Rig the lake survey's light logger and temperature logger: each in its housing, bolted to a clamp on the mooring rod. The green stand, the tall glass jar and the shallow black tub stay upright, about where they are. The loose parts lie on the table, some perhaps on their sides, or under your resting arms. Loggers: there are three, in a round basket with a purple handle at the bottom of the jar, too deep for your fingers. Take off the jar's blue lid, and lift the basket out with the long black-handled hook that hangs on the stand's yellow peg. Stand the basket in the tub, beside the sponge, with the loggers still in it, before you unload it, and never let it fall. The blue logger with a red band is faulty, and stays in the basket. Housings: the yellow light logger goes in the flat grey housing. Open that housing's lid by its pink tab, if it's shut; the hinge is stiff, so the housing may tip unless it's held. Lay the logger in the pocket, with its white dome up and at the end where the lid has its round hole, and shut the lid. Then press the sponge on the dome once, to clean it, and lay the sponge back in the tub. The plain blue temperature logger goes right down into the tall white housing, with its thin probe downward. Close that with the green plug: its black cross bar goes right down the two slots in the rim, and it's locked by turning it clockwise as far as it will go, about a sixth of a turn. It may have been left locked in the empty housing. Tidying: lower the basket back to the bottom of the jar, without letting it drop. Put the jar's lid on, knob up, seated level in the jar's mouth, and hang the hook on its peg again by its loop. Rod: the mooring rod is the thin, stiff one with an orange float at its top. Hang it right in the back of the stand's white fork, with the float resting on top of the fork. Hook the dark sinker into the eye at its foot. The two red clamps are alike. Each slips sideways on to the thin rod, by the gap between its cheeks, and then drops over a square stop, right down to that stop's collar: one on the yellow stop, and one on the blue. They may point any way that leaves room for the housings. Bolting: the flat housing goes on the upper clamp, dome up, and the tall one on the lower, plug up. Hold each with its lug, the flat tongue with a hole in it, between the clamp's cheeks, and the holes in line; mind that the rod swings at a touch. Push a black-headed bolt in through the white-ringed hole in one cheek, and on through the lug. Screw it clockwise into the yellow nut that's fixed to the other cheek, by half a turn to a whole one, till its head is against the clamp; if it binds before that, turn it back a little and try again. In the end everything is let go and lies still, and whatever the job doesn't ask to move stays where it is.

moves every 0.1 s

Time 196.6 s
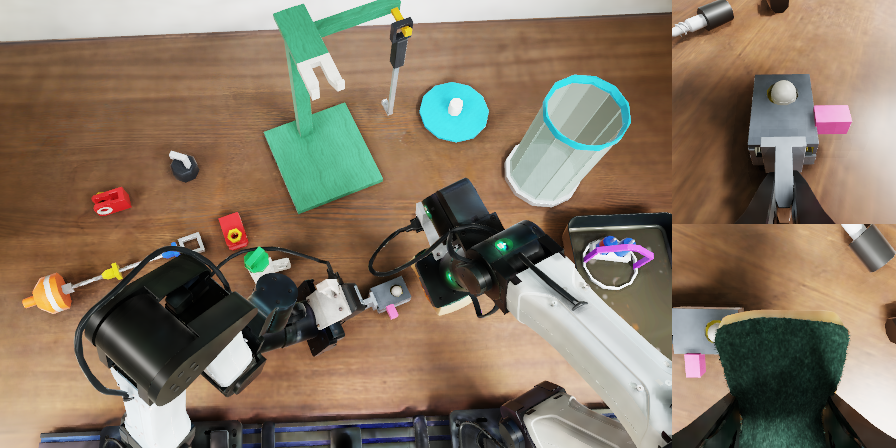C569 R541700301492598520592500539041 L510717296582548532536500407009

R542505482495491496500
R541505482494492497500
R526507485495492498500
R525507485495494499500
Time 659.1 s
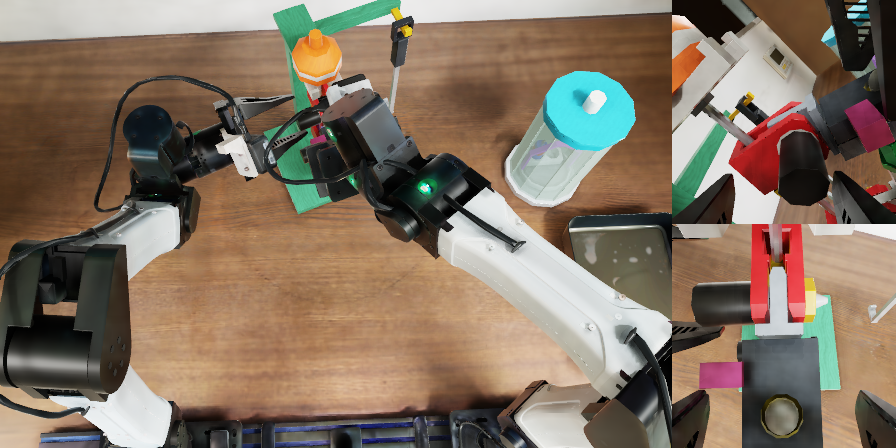C569 R503666339475571566594501535073 L487663348591499541530570435049

R500501498 L488505487
R500501498 L491504488498502500500
R501501498 L492503488498502500500
L491502488
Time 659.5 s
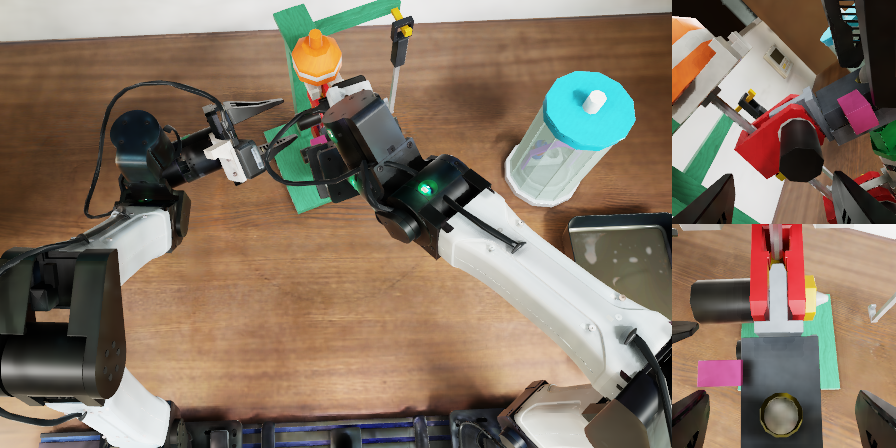C569 R504666338475571566593500536073 L484663346591499541530570435049

L491502488
L491502489498503500500
L492503489498503500500
L495505490498503500500
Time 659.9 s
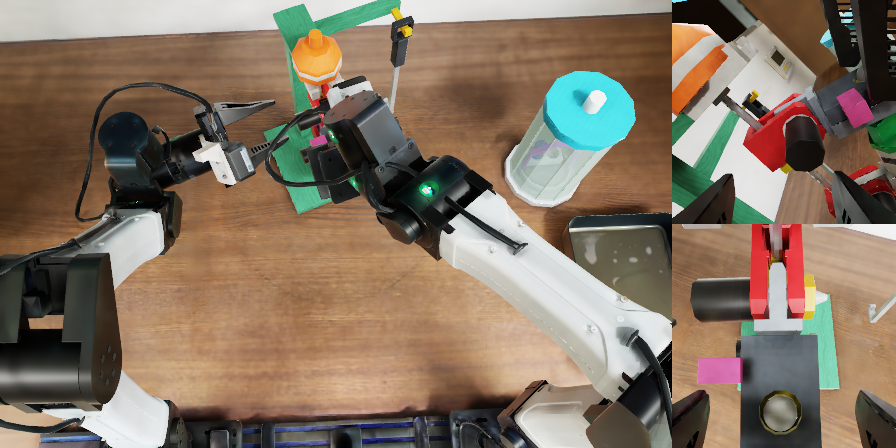C569 R504666338475571566593500536073 L481662345592499540529571436049

L497505491498502500500
L499505492497502500500
L498505493497501500500
L498505493
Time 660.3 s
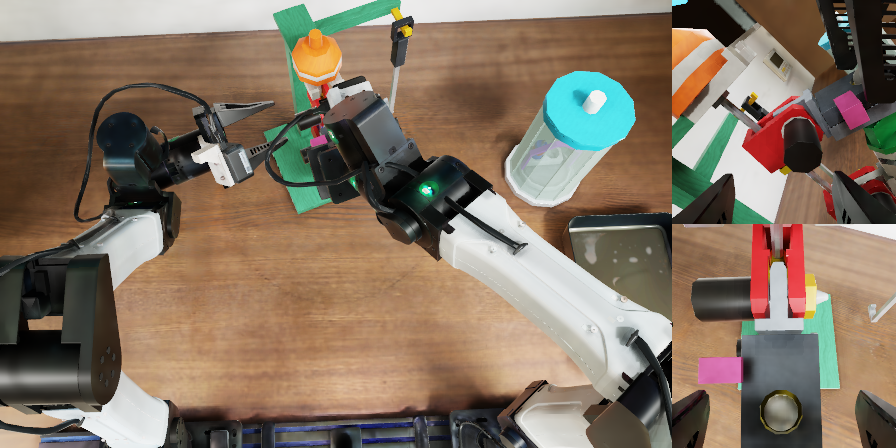C569 R504666338474571566593500536073 L481661345592499539528571436049

L498505494
L499505495
L499503497
L500502498
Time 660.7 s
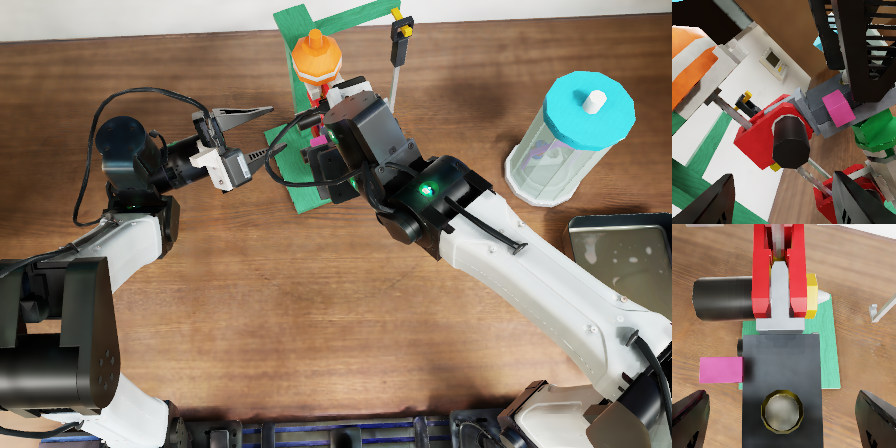C569 R504666338474571566593501536073 L481663343592500539528570434049

hold
hold
R498495496500499501500 L486501494
R496489492501498502500 L472501489
R496490492 L476500490
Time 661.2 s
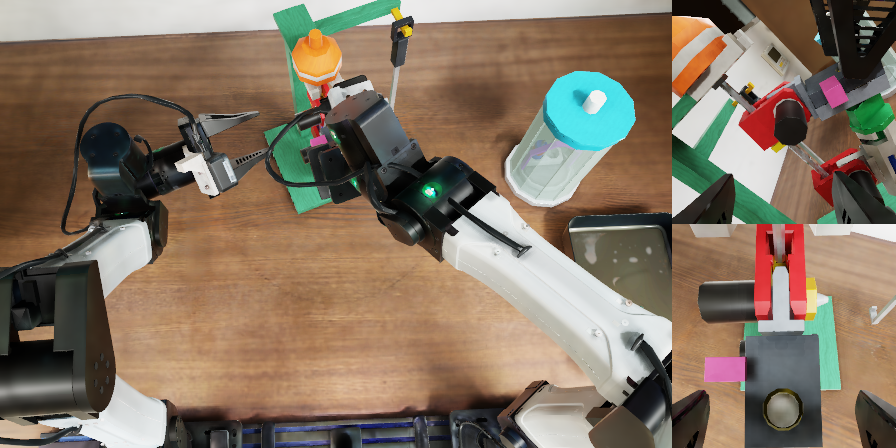C569 R503664338473570566593501537073 L475663342591500541529569434049

R498484488502499502500 L490499493
R500480483 L501499495501503500500
R503476480501500502500 L502499498
R504474483502501502500
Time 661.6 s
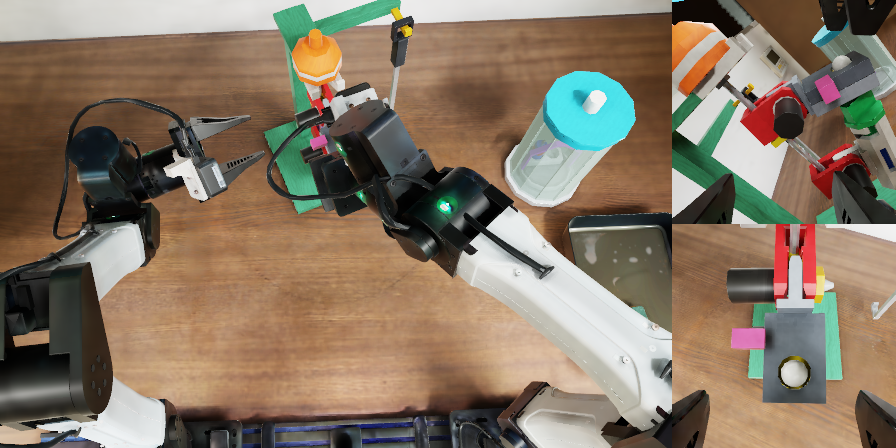C569 R504660332471570565592501539073 L474663341592500539528570434049

R504473488503502503500
R502478493502502503500
R502481495502503502500
R503483495501503501500
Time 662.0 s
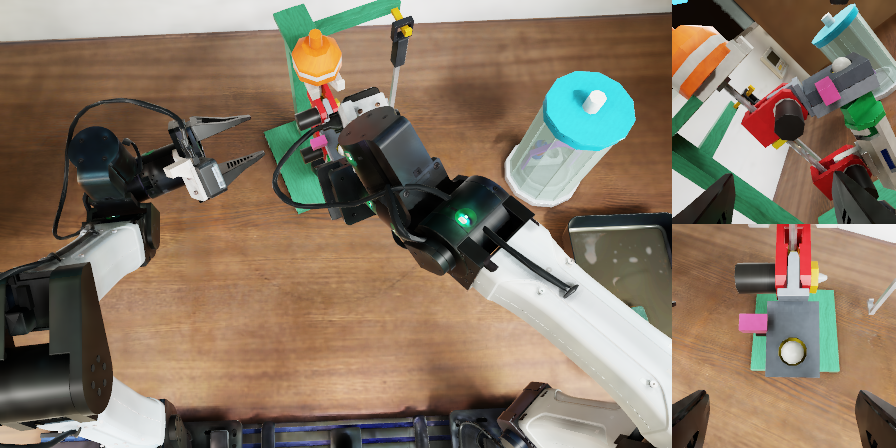C569 R506657328471570565592501539073 L474663340592499539528570435049

R503484495500503500500
R503482496501503501500
R502482496501503501500
R503483496501503501500
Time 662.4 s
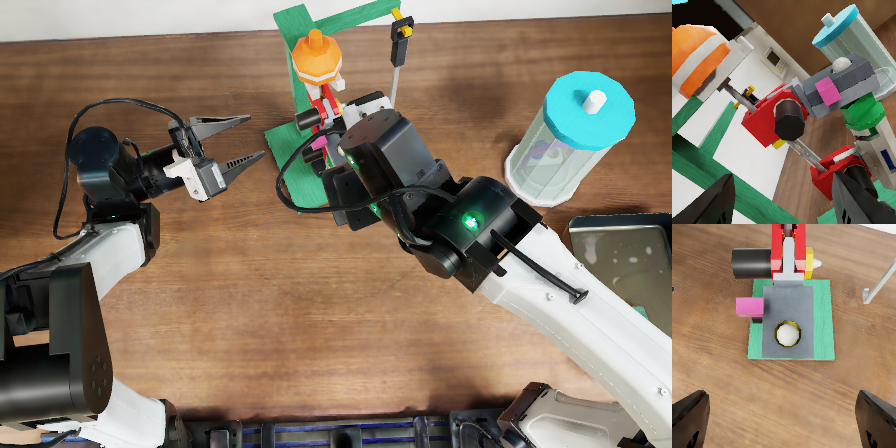C569 R508656325473573563592500539073 L474663340592499539528570434049

R503483496502503501500
R501485498502503502500
R499486500502503502500
R499488502502503502500
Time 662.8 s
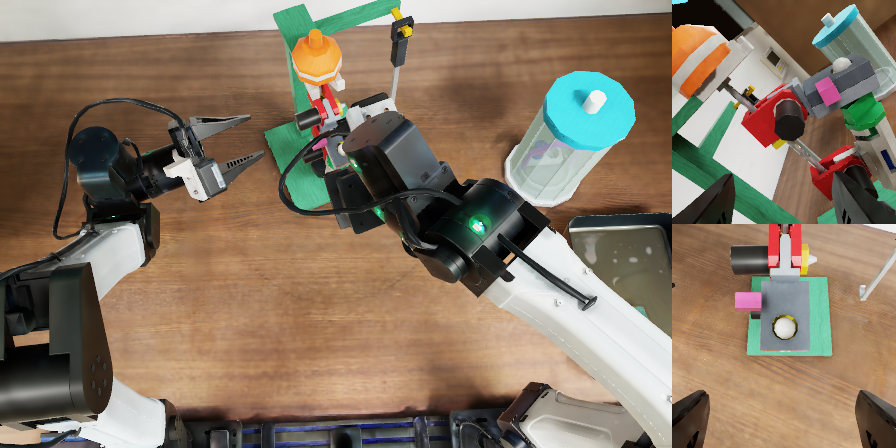C569 R509655324474573563593500538073 L474663340592499539528570434049

R498488502502502502500
R498488502502502502500
R498488502502502502500
R499491502
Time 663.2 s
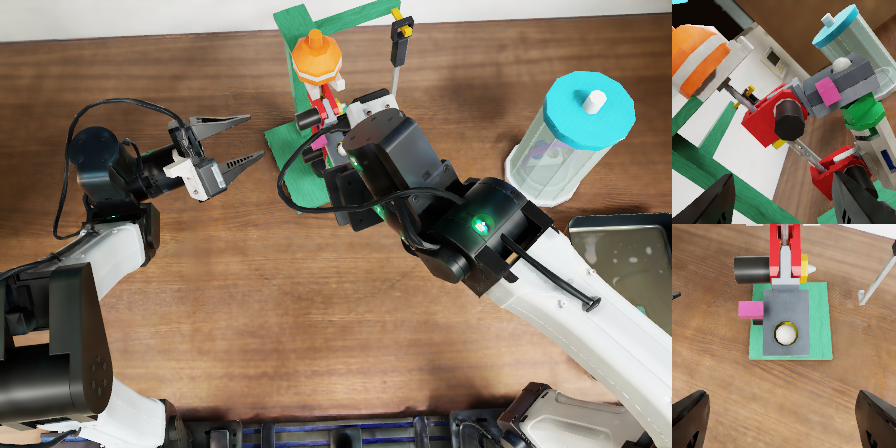C569 R508653324473571565593501537073 L474663340592499539528570434049

R499496501
hold
hold
hold
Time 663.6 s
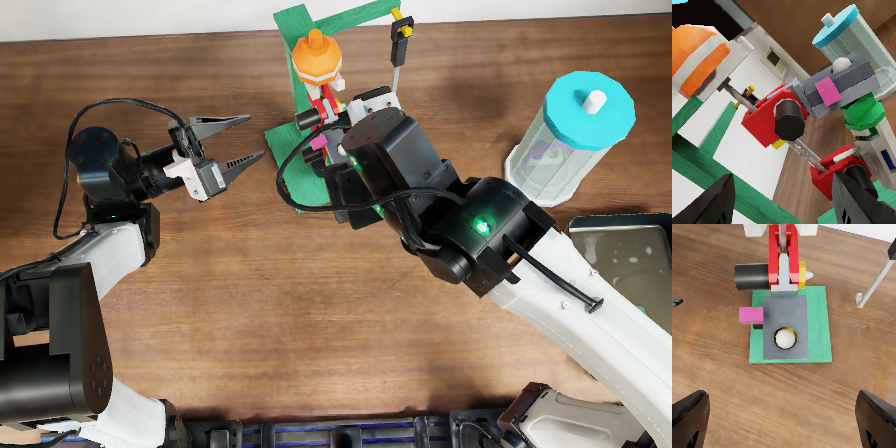C569 R508652324474571566593501536073 L474663340592499539528570434049

R500502501
R499502501
R499502500
R500502500
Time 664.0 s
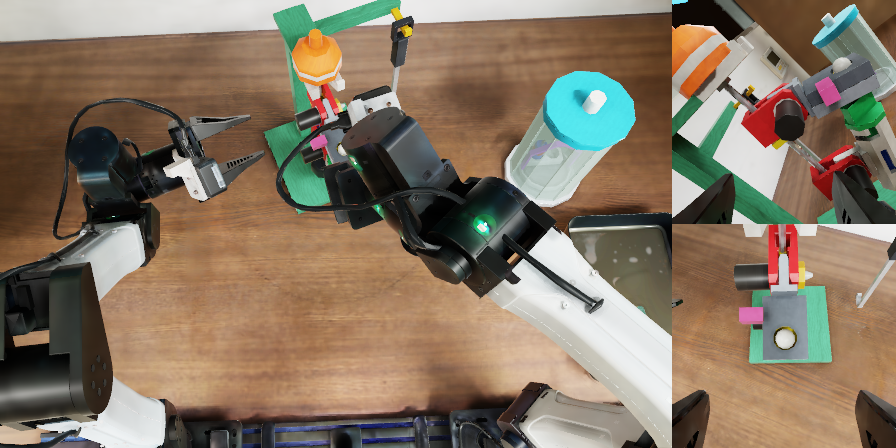C569 R508652324474571566593501536073 L474663340592499539528570434049

R500502501
R499502500
R500502500
R500502500
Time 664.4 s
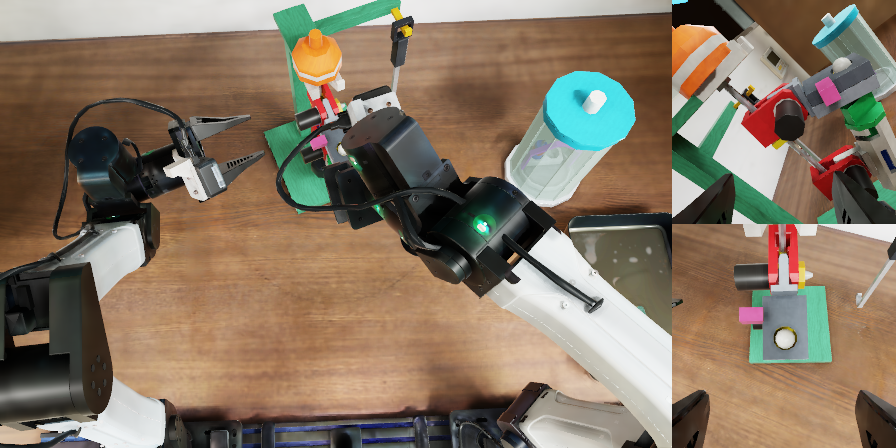C569 R508652324474571566593501536073 L474663340592499539528570434049

hold
hold
hold
hold
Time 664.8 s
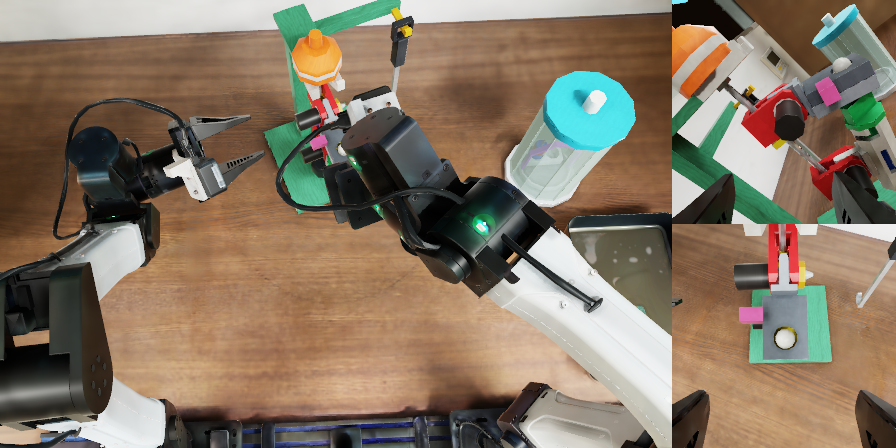C569 R508652325474571566593501536073 L474663340592499539528570434049

done
